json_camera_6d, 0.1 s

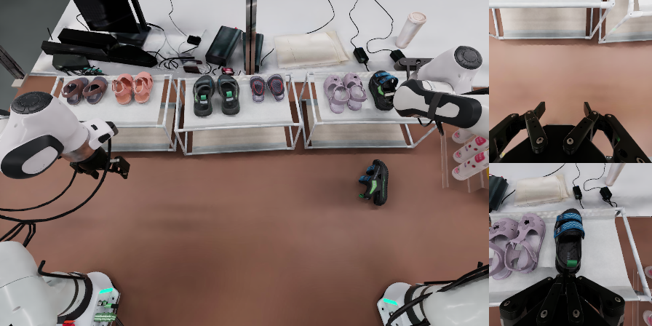R 550 -230 999, 0 6 100, 100 0 0, 0. L -419 42 834, 1 46 89, 100 -1 0, 83. Camera 1012, 0 -46 -89
{"right": {"position": [0.550, -0.230, 0.999], "rotation": [0.001, -0.998, 0.061, 1.000, 0.001, 0.001], "gripper": 0.000}, "left": {"position": [-0.419, 0.042, 0.834], "rotation": [-0.006, -0.889, 0.458, 1.000, -0.009, -0.005], "gripper": 0.083}}

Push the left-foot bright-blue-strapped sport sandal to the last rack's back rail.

{"right": {"position": [0.550, -0.223, 0.991], "rotation": [-0.008, -0.998, 0.058, 1.000, -0.008, -0.002], "gripper": 0.016}, "left": {"position": [-0.418, 0.042, 0.834], "rotation": [-0.005, -0.889, 0.458, 1.000, -0.008, -0.005], "gripper": 0.084}}
